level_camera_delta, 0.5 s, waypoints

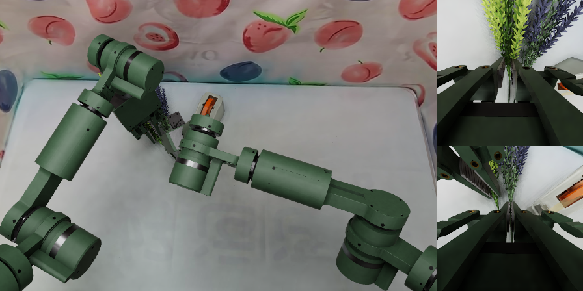R -105 898 476, -25 89 39, 87 3 49, 1. L -156 897 492, 11 99 8, 76 -14 63, 11. Camera 921, 0 89 46, 100 0 0

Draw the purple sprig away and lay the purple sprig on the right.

R566430465500500500499 L500500500500500500489
